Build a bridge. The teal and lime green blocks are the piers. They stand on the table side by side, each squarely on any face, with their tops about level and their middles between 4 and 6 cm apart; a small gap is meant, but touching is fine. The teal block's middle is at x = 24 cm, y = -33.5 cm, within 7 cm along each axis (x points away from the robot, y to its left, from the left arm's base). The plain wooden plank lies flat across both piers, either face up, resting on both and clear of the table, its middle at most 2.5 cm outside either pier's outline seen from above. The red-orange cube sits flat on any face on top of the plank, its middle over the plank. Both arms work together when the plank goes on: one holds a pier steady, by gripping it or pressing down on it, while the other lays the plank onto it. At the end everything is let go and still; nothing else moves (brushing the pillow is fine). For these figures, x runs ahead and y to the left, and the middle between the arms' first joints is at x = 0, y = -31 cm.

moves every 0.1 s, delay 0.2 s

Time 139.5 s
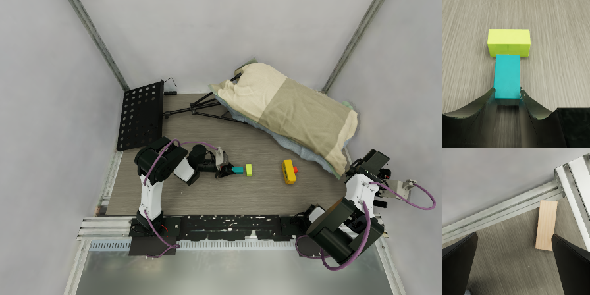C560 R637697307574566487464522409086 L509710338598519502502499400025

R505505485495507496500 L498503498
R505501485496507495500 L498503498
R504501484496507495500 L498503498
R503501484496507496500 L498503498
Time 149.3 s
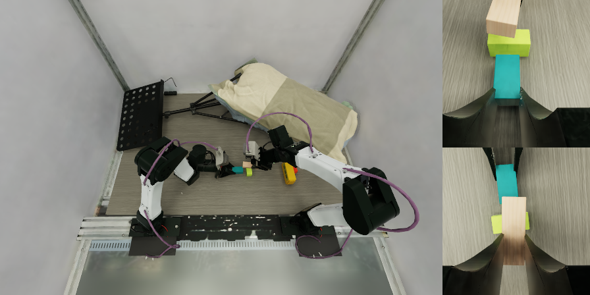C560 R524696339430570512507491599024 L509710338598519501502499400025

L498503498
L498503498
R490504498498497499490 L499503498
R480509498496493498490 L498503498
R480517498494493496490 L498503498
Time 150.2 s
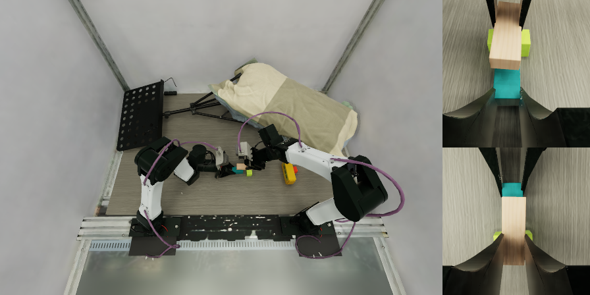C560 R518702339432573501500498600024 L509710338598519501502499400025

R501505500498500499523 L498503498
R501503500499500499521 L498503498
R501503499 L499503498
R501503499 L499503498
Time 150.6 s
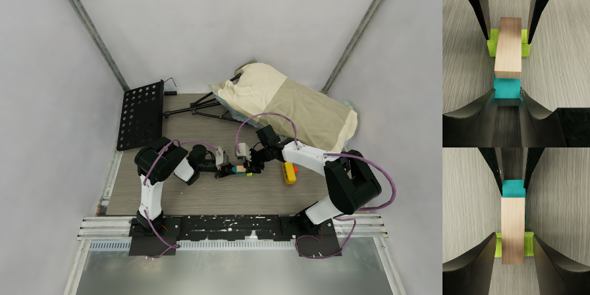C560 R518704339432574500500500600045 L509710338598519501502499400025

R502504498 L499503498
R501504498 L499503498
R506494499502502501500 L499503498
R511484499506503502500 L499503498
R532472500515502502500 L498503498
R552464500523500500500 L499503498
R574472505524501494510 L499503498499500501533
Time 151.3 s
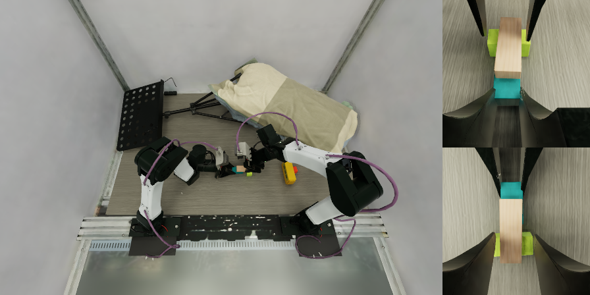C560 R519699340430571505500493600045 L509710338598519501502499400025

R585486508520501488510 L499503498499500501533
R589498503514501482508 L498503498499500501530
R590503495511500479500 L497503504500497501500
R588496488513498477500 L484503502498495503500
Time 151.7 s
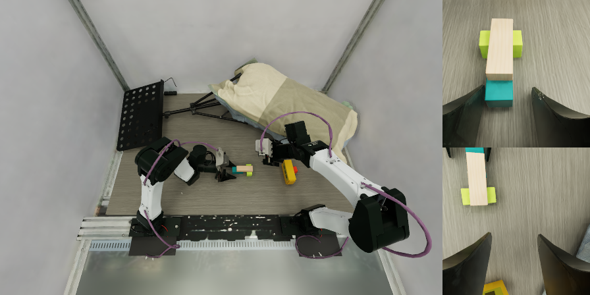C560 R543687347434569530506465593055 L509710336598519497498498400057

R587487486517497476500 L472502499497495504500
R582500483514501477500 L455494498496494505500
R576516480510506479500 L443484500495494505500
R545540476496503488500 L442476503496495503500
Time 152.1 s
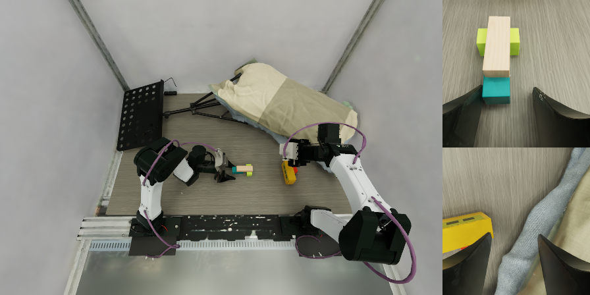C560 R570682347450572547503447585055 L505710335598520498499497400057

R518557473484499497500 L448470504499497500500
R498552480481496502500 L459462505506499496500
R493544483481496503500 L466457506510500494500
R494528485487498501500 L475459507513499494500
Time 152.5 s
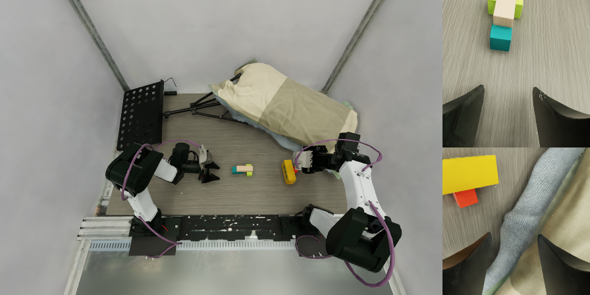C560 R581692344456577546501450586055 L487706335596526504508485401057

R496519487491499500500 L481464509514499494500
R500513487494500499500 L490473507513500495500
R501513487494501499500 L495479507512501496500
R500513487493501499500 L498482508512501497500
